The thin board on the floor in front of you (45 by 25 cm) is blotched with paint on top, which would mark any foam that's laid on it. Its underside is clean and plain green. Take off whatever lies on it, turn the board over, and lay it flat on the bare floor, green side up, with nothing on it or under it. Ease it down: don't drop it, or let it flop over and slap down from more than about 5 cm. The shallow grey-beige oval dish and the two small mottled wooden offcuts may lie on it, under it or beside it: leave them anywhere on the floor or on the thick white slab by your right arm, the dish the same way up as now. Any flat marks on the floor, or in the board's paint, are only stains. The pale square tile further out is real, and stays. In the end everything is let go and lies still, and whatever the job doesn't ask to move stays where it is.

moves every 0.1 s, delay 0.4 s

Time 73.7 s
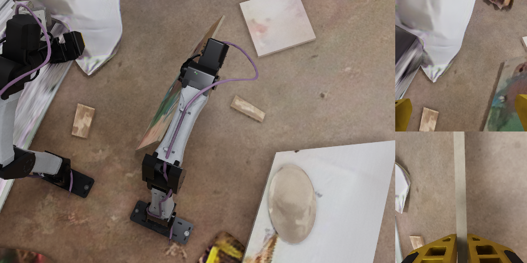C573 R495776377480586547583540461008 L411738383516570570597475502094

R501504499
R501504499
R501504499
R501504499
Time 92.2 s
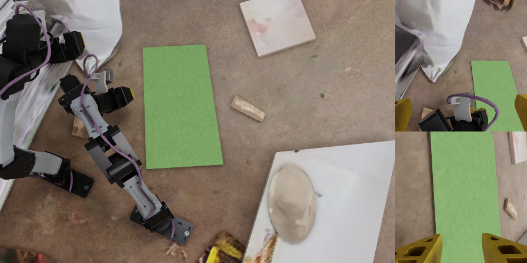C573 R445813375564562545569428503035 L411738383516570570597475502094

hold
hold
hold
hold
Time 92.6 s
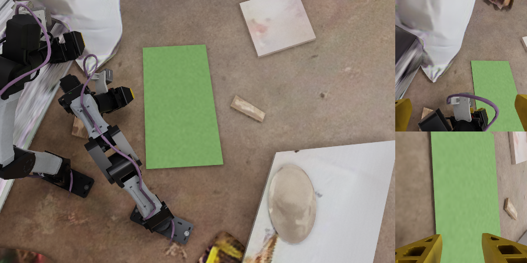C573 R445813375564562545569428503035 L411738383516570570597475502094

hold
hold
hold
hold
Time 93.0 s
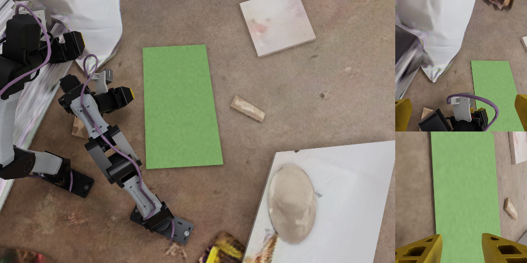C573 R445813375564562545569428503035 L411738383516570570597475502094

done
